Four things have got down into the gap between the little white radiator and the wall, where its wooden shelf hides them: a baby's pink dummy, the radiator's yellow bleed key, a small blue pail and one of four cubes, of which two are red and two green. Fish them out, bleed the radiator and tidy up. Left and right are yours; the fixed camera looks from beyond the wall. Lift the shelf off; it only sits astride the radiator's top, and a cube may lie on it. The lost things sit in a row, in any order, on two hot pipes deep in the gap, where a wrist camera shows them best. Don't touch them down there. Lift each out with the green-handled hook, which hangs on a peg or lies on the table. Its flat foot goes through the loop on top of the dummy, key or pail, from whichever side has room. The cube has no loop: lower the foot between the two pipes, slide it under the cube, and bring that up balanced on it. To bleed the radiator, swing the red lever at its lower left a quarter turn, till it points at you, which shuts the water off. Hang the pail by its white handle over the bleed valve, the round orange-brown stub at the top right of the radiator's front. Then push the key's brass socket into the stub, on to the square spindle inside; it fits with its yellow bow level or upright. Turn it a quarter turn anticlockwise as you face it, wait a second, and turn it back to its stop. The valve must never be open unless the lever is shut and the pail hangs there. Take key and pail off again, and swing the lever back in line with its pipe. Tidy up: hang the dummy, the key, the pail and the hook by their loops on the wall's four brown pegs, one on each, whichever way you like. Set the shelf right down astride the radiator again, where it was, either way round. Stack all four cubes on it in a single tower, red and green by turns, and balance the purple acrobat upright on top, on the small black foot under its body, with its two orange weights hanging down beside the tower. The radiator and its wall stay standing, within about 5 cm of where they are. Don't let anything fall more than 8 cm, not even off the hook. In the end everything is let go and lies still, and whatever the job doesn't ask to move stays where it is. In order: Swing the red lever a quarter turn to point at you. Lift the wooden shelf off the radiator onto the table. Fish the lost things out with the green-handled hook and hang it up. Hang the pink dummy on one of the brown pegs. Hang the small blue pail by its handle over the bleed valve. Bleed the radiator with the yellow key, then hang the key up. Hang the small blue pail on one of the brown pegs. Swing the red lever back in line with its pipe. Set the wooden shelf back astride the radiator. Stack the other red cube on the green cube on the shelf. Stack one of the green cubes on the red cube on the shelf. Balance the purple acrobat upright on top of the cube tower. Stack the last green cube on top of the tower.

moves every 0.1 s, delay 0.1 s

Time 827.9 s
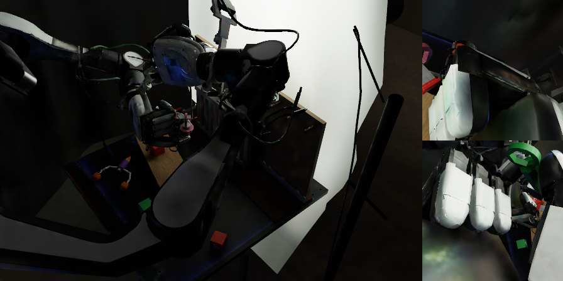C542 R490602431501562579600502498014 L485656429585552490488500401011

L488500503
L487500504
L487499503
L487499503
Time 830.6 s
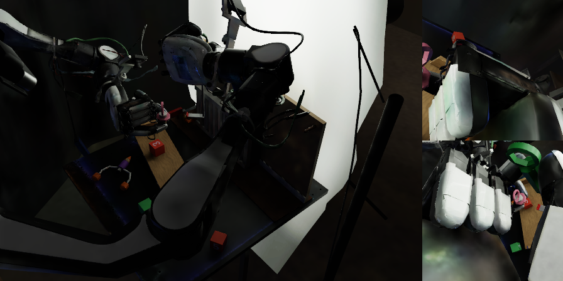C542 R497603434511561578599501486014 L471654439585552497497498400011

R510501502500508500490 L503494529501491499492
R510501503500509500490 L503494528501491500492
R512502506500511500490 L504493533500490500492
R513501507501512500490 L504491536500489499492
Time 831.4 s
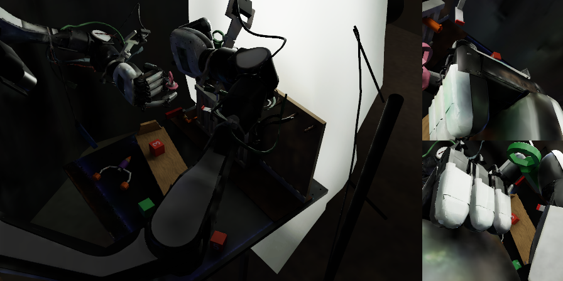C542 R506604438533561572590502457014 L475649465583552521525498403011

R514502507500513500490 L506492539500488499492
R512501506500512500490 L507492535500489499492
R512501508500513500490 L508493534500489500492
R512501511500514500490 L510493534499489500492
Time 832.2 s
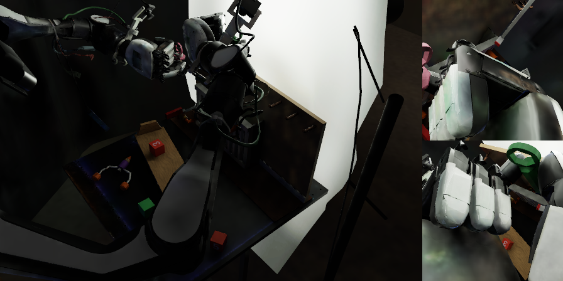C542 R516605444554563556570503428014 L479644490575551541550497413011

R510499511501512498490 L521503505
R505499509501508499490 L517503501
R503498506501504499490 L513505500
R502499503500502499490 L511506500
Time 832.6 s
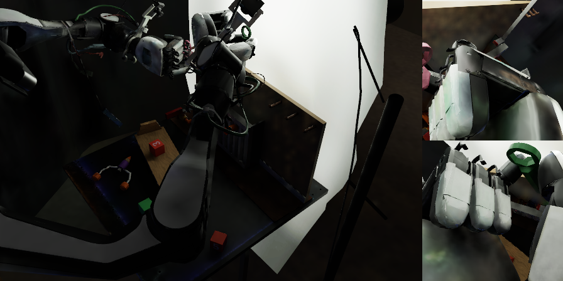C542 R520606447563562547558503419014 L484644494576551541549497413011

R503500502500502500490 L509507500
R503499501 L508506499
R503500501 L506506498
R503500500 L505507498
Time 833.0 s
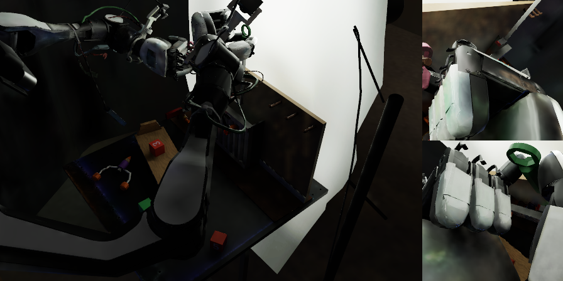C542 R521606448564562546557503418014 L487646495576551541549497413011

R502500500 L505509499
L504506498
L503503497
L502502498
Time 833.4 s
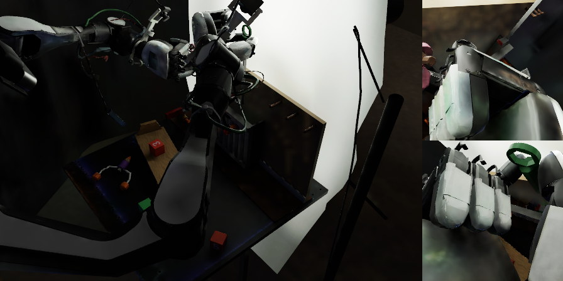C542 R521606448564562546557503418014 L488647495576551540549496413011

L501502499
L501502499
L501502499
hold
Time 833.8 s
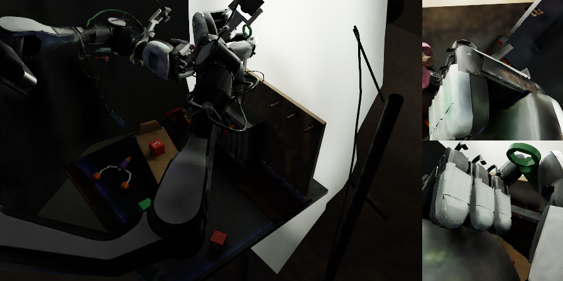C542 R521606448564562546556503417014 L488648495576551540549496413011

hold
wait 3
R505513503 L500503500501500500530
R509526506 L500507500501500500530
R508539503 L500506499500500501522
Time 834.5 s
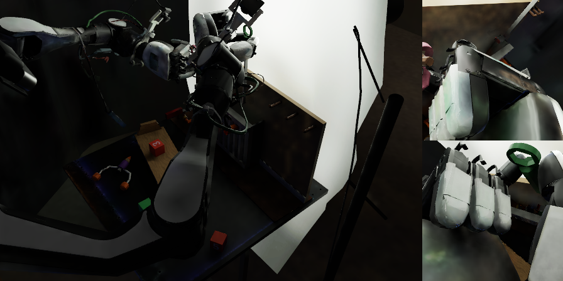C542 R522608449565560547557503418014 L488648495576551540549497413017

R505542499498502502490 L501503499500500500514
R503540497 L501499499500500500509
R501539499 L494500497500500500506
R498540500 L488500496500500499505
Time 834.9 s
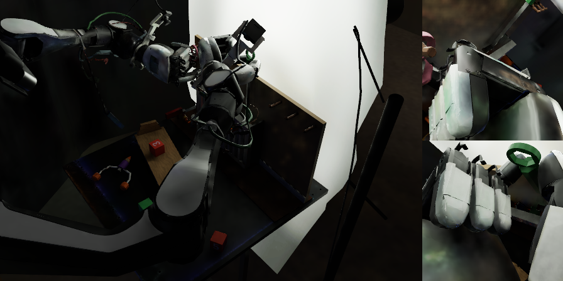C542 R524622450565560546556502417014 L488650494576551541549497413031

R498540501 L483500496
R496541501499499502490 L478500498
R496542501 L476500497
R498530500499500503490 L482500498
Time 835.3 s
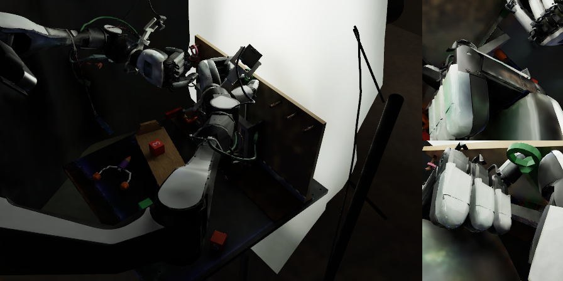C542 R524636450566559546556502417014 L484652490577551539547496412032

R498520500499500503490 L485500487501504501510
R498511501 L488500475501508499510
R498510501 L490501474500509499508
R495506505 L490503471500510500513
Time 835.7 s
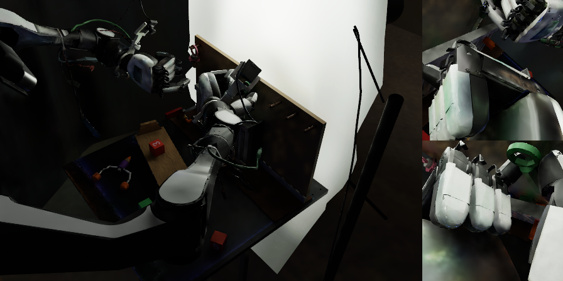C542 R524643450565561546556502417014 L479652484579550535542497409036

R493501510500500501490 L491502468501511499512
R492497512 L492502470501511499509
R490496513 L492502469500511499514
R490498514 L492502466500512499512
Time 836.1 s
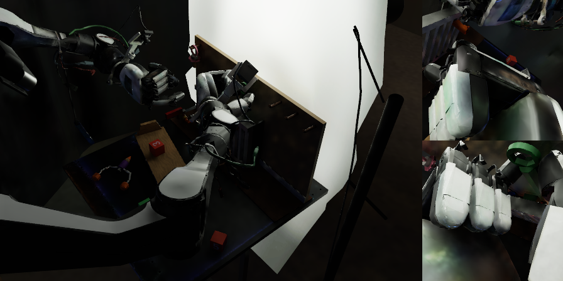C542 R522645453564562545556503417014 L476654472584549524528498404045

R491499512 L492502468500511499510
R490498513 L493502467501512499511
R490498513 L492502466501512499510
R491498512 L493502469500511499508
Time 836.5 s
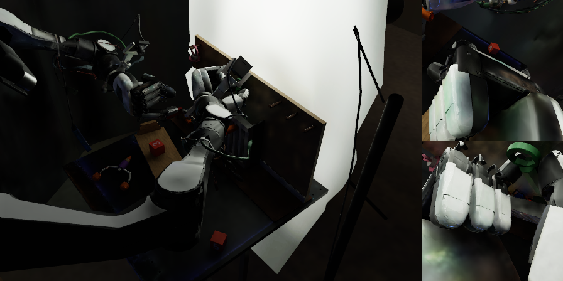C542 R519645457564562545556503417014 L473656459587548511513499401053

R493499508 L494501467500511498506
R497499504 L496501464500512498505
L497500471500510499500
R501494499 L498499482499506499500
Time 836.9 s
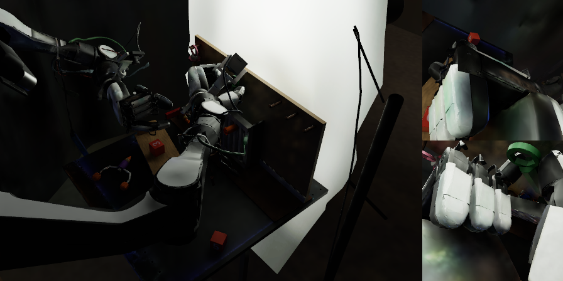C542 R517645459564562545556503417014 L471657448588547499499501400056

R501489498 L499498488499504499500
R502484499 L500499493
R501482499 L500499496
R500473500 L501499498
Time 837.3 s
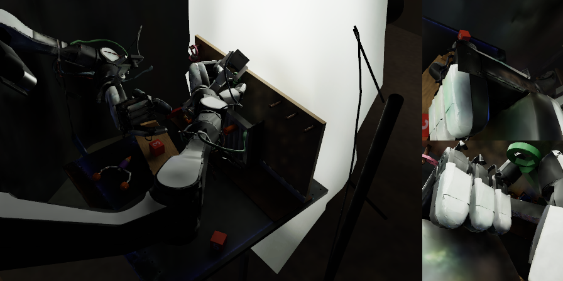C542 R517642459564563545556503417014 L470657444588546495494500400056

R500464500 L500498499
R501457500502499497490 L500498499
R500456500502499497490
R500458499501499497490
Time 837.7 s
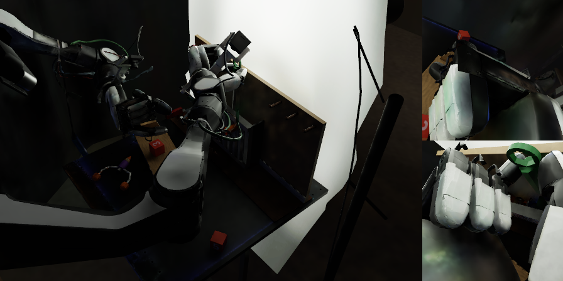C542 R517630459563564544555504417014 L470657444588546494494500400056

R499458500501499497490
R499459501501499497490
R499460502501499497490
R497469492501498498490
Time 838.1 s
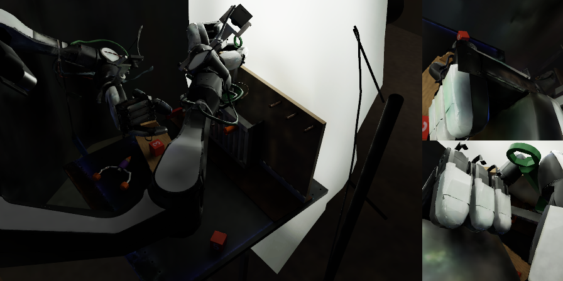C542 R517616459563563545555503417014 L470657444589546494493500400056

R495478482501497498490
R495489472500495499490
R497495466500495500490
R499499461500495501490
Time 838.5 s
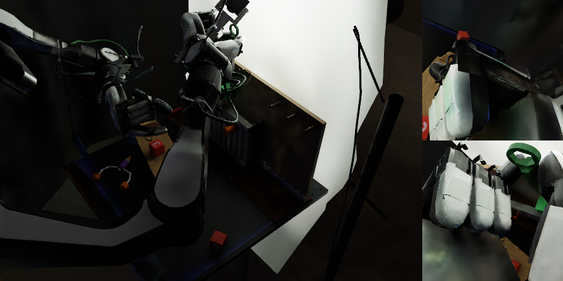C542 R514608452561562549561503421014 L470657444589546494493500400056

R501501459500494500490
R502503458500494500490
R502505458500495501490
R502513461500496502490
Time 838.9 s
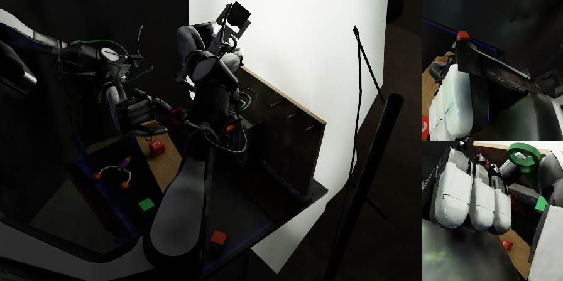C542 R513609439558561554567502426014 L470657444589546494493500400056

R502521464499496501490
R503529467499498502490
R503533469499499502490
R503522479
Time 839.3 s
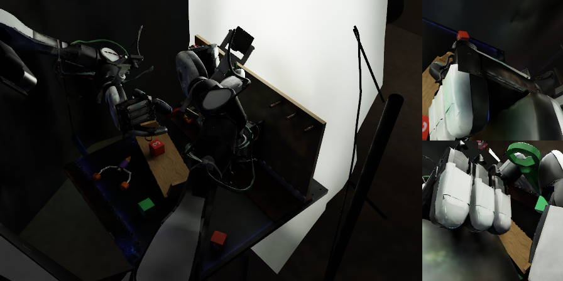C542 R512615428555560558572503430014 L470657444589546494493500400056

R503522480498500502490
R501524478
R499521483
R501522480499499502490
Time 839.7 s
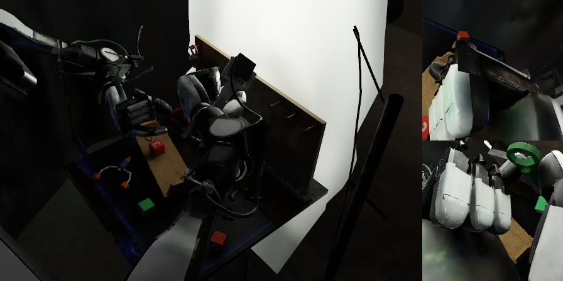C542 R513624421554561558572502431014 L470657444589546494493500400056

R501523478
R500521482
R502523481498500502490
R501521481
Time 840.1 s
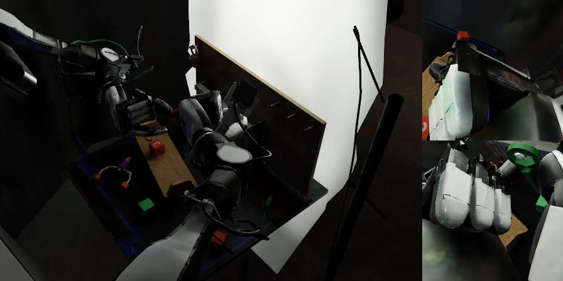C542 R513632414553560559573503432014 L470657444589546494493500400057

R500521483
R500519488498499502490
R498517493
R497518494
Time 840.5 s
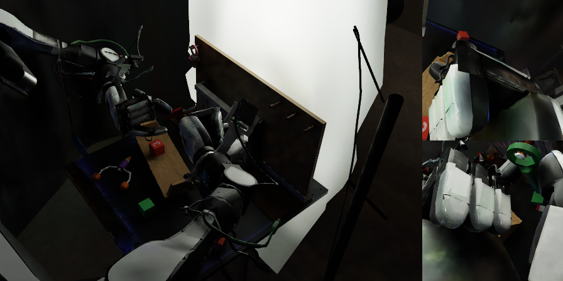C542 R513639409552560560574503433014 L470657444589546494493500400057

R498514496
R498510499
R499509500
R499509501
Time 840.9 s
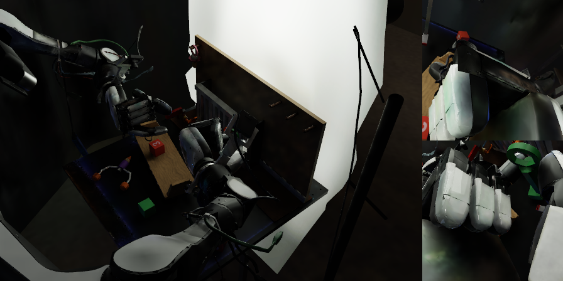C542 R513644408552561560574502433014 L470657444589546494493500400057

R498509500
R498505500
R498505500
R499506500
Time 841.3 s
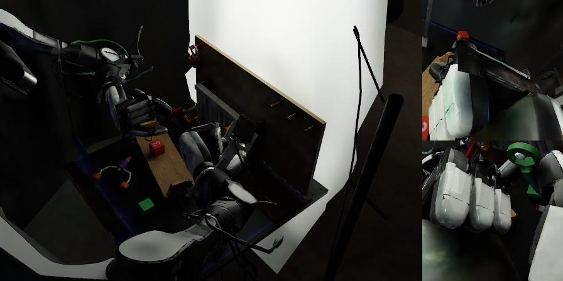C542 R513646408552561560574502433014 L470657444589546494493500400057

R499506500
R499503501
hold
hold
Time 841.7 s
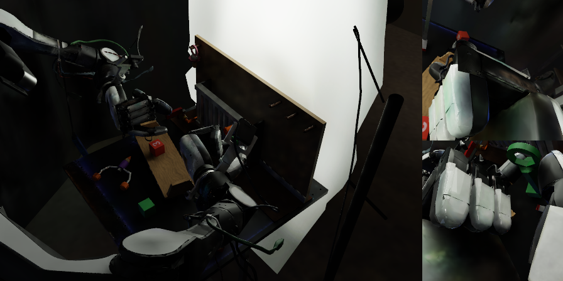C542 R513648408552562559574502433014 L470657444589546494493500400057

hold
hold
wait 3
R502479509497499501490
R504459519494497502490
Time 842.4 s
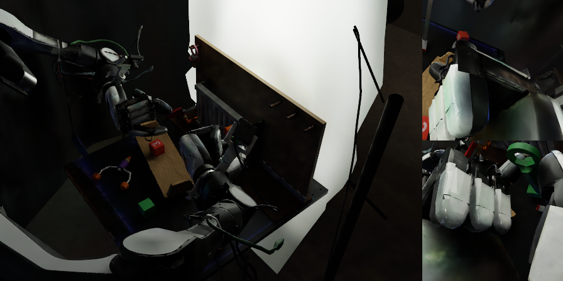C542 R512649408550564558575503433014 L470657444589546494493500400057

R504439529497496498490
R503439531497496497490
R500442534497497496490
R497443536497498495490
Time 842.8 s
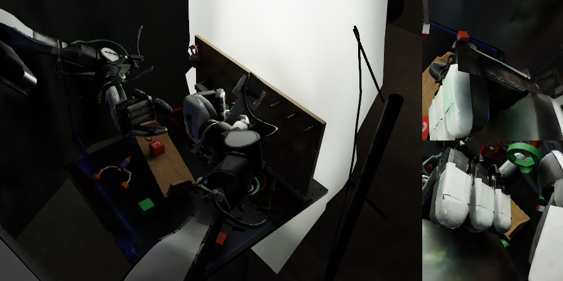C542 R514631417545573552576499435014 L470657444589546494493500400057

R496446540498499495490
R495448543498501495490
R495454548500504495490
R494458553502507493490
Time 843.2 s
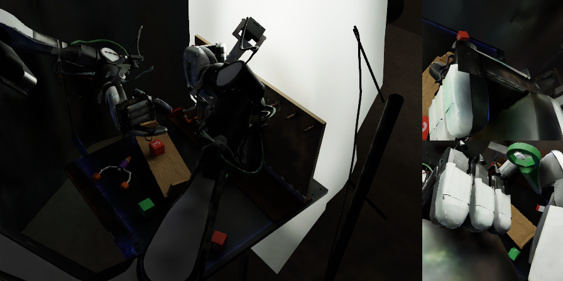C542 R515613430549574546574494433014 L470657444589546494493500400057

R493474551505508494490
R491487545506507495490
R492497536505507497490
R495500525504505498490
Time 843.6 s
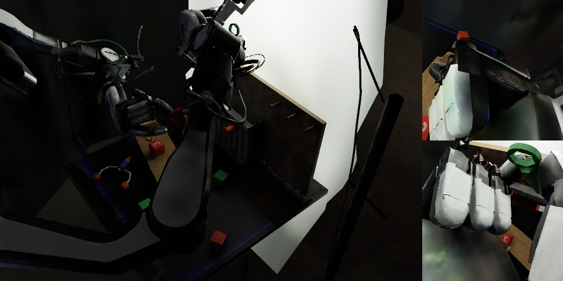C542 R514604447558569544565494424014 L470657444589546494493500400057

R497499520505504498490
R499500516505504499490
R499501514505504499490
R498502512504503499490
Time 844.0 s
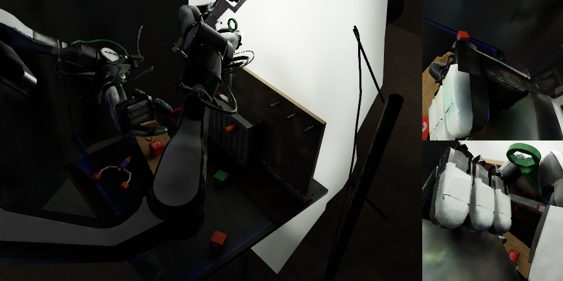C542 R514605453562565544560497420014 L470657444589546494493500400057

R498501510503502499490
R499501509503502500490
R500500507503502500490
R500500507503502500490
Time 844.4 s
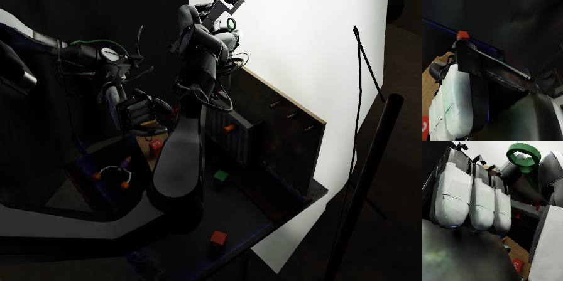C542 R513606457564563544557500418014 L470657444589546494493500400057

R499500508503502500490
R499500506
R499500503
hold
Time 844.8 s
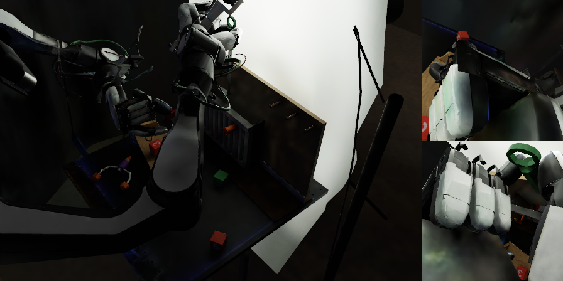C542 R513606459564562545556502417014 L470657444589546494493500400057

hold
hold
hold
hold
hold
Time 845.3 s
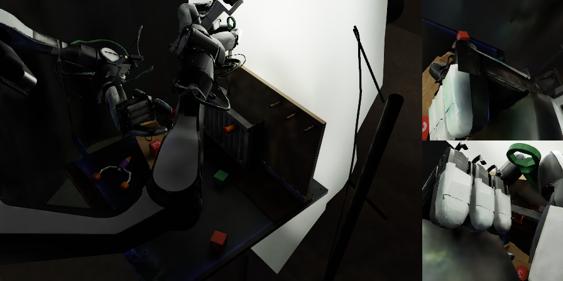C542 R513606459564562545556502417014 L470657444589546494493500400057

hold
R504509504500500499490
R509519508499501499490
R508533505
R504539501
R501535499
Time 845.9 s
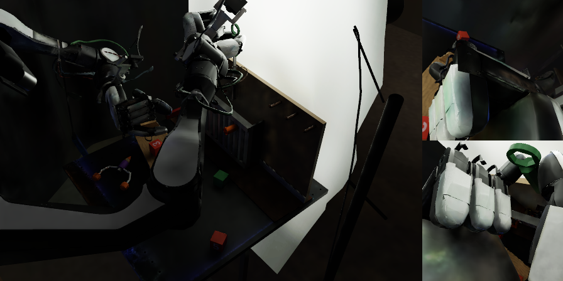C542 R516613461566560545555501417014 L470657444589546494493500400057

R500531499
R500526500
R500522500
R499519500
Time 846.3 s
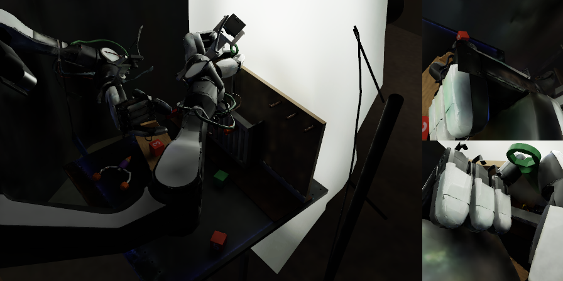C542 R516624461566561545555501417014 L470657444589546494493500400057

R499515500
R499511500
R500508500
R500507500
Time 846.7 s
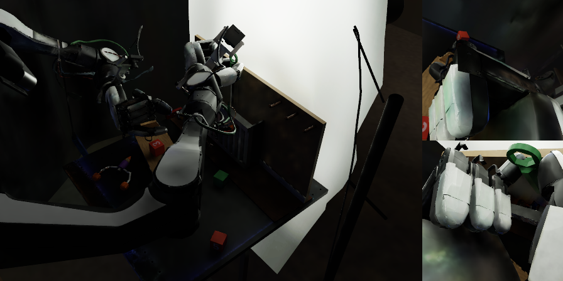C542 R515630461566561544555501417014 L470657444589546494493500400057

R500508500
R500509500
R499510500
R499507500
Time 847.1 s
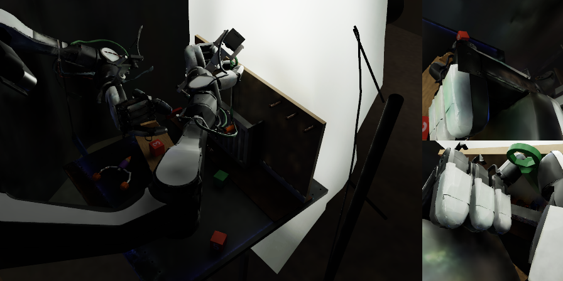C542 R516632461566561545555501417014 L470657444589546494493500400057

R499503500
hold
hold
hold
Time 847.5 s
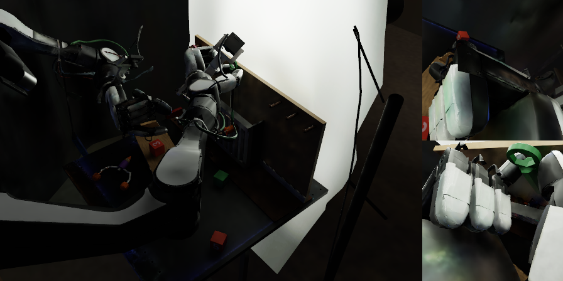C542 R515634461565562544555501417014 L470657444589546494493500400057

R495497507
R491495514
R487494520
R484496522
R488489515
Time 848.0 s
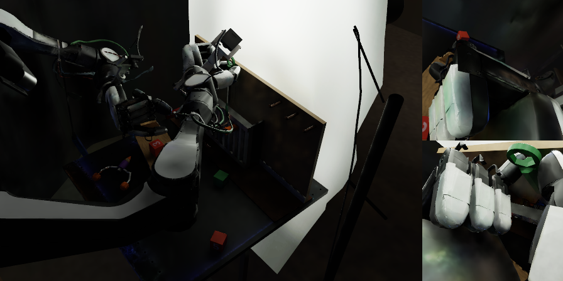C542 R513633465565563543554502416014 L470657444589546494493500400057

R500500500500500500490
R500500500500500500490
R500504498
hold
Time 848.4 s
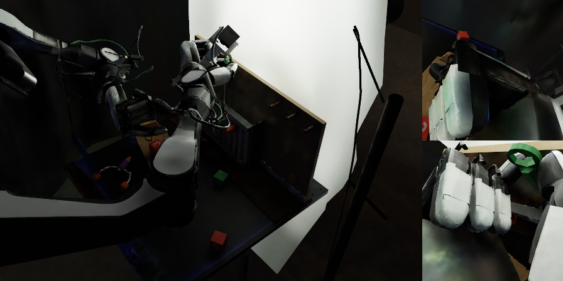C542 R512633466564564543554502416014 L470657444589546494493500400057

hold
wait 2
R495502499501497496490
R491504498501494493490
R489505501501492497490
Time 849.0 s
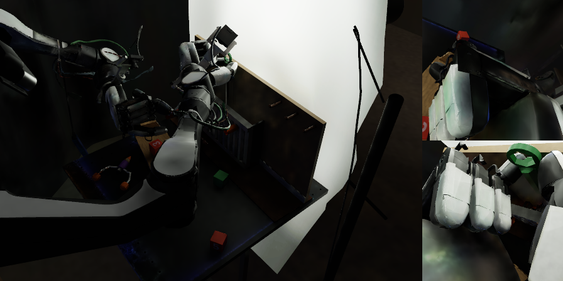C542 R512632466566559546557500418014 L470657444589546494493500400057

R490504506501490499490
R497493505501492501490
R504483502502496501490
R505470501502496500490
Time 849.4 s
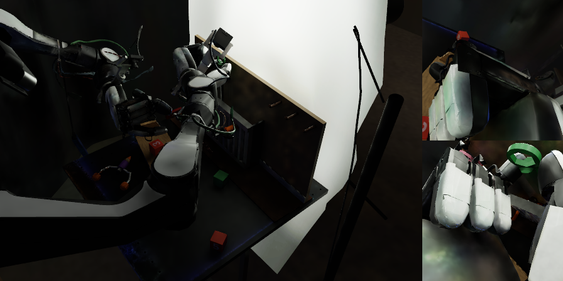C542 R508633467562558553566500425014 L470657444589546494493500400057

R504464500500496500490
R503458501500495499490
R501455503501494499490
R501456503500494500490
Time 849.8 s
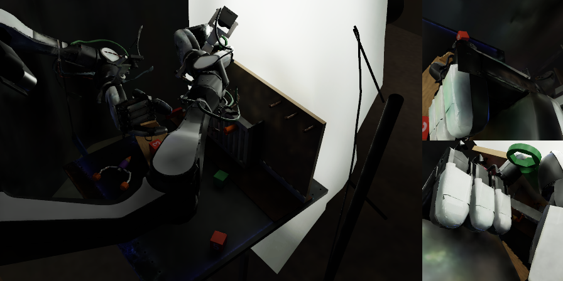C542 R509620468558559557570500429014 L470657444589546494493500400057

R502456503500494500490
R501456503500494499490
R501457503500495500490
R493472490500492500490
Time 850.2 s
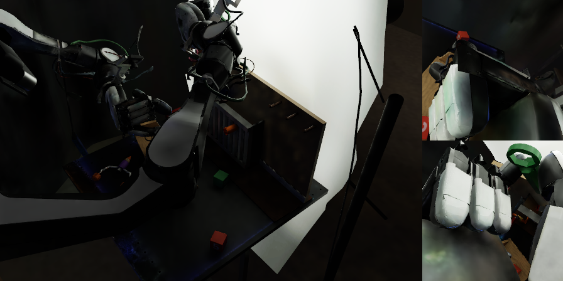C542 R510604468553560560575500434014 L470657444589546494493500400057

R484486477500488501490
R480498469499486502490
R484500467499488502490
R486504468499488502490
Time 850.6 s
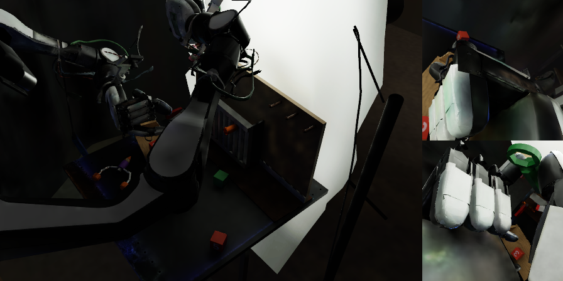C542 R503599461542561567585500447014 L470657444589546494493500400057

R486506470499487501490
R488512472499486501490
R489515474499486501490
R489516476499486502490
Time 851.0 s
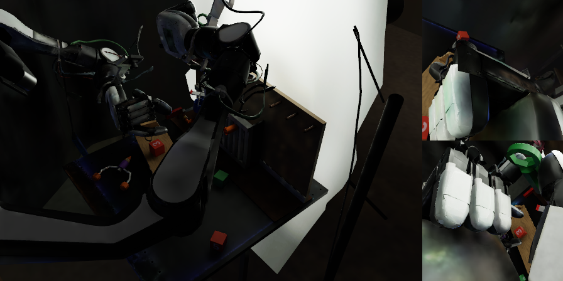C542 R496602449526562574594500467014 L470657444589546494493500400057

R489516476499485501490
R489514478500486501490
R492512482500489501490
R494510485499492501490
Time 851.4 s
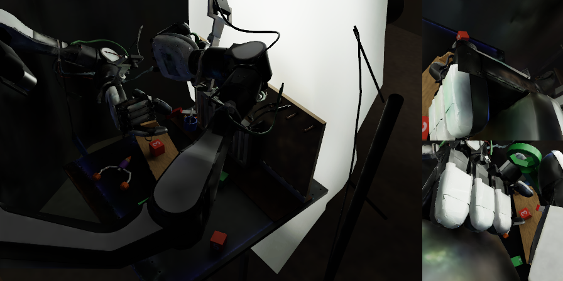C542 R491608442513562577599500484014 L470657444589546494493500400057

R497505491500495501490
R497503493500496501490
R496503493500496501490
R496504493500495501490
